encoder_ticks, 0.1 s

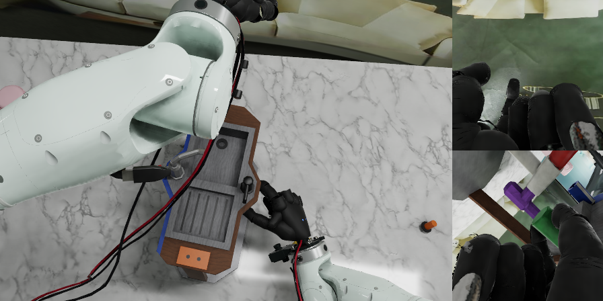R joints -39 -44 -23 -92 11 -17 -68, 412 -53 161, 12 98 17, -99 12 -1, 26, tips 15 -131 188, 12 -163 185, -10 -138 116, 11 -132 107, 20 -121 92. L joints -42 -70 20 -87 -42 48 -4, 592 -44 595, 35 -67 -65, 93 31 18, 36, tips -7 132 193, -3 178 198, -10 135 108, 3 134 100, 19 124 93. Camera 168 -31 1122, 34 3 -94, 8 -100 0
1608,1547,1784,997,2173,1853,1272,26,15,-131,188,12,-163,185,-10,-138,116,11,-132,107,20,-121,92,1574,1248,2271,1060,1569,2598,2002,36,-7,132,193,-3,178,198,-10,135,108,3,134,100,19,124,93

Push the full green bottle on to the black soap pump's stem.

1608,1547,1784,997,2173,1853,1272,0,15,-131,188,12,-163,185,-10,-138,116,10,-132,107,20,-121,92,1546,1177,2334,967,1463,2589,2079,35,-7,132,193,-4,178,198,-10,135,108,3,134,100,19,124,92
